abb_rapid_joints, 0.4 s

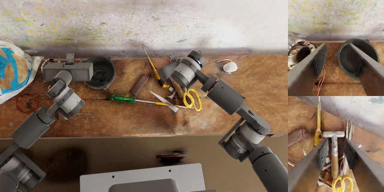R joints 153 -101 35 43 35 -75 -156, 572 -163 71, 33 13 -94, 36 -93 0, 29. L joints -122 -91 142 -85 5 78 -47, 605 213 130, 64 -5 -77, -9 -100 -1, 38. Camera 76 0 1195, 33 -3 -94, -10 -100 0
T_ROB_R: MoveAbsJ [152.8,-100.7,34.8,43.2,35.2,-74.8,-156.4], vmax, fine, tool0;
T_ROB_R: g_MoveTo 28.6;
T_ROB_L: MoveAbsJ [-121.6,-91.0,141.6,-84.9,5.3,78.3,-47.3], vmax, fine, tool0;
T_ROB_L: g_MoveTo 38.1;

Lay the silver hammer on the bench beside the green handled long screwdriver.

T_ROB_R: MoveAbsJ [150.9,-100.3,25.5,37.4,40.8,-65.1,-155.3], vmax, fine, tool0;
T_ROB_R: g_MoveTo 28.0;
T_ROB_L: g_MoveTo 38.2;
